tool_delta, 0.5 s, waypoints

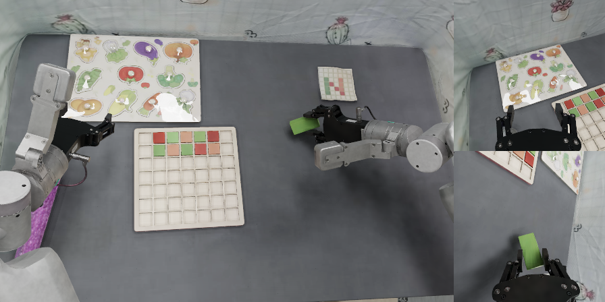R 285 771 354, -55 71 43, -27 -65 71, 32. L -157 675 302, 16 59 79, 98 1 -21, 71. Camera 840, 12 93 34, 99 -13 0

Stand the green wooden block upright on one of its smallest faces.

R542502500499492422493
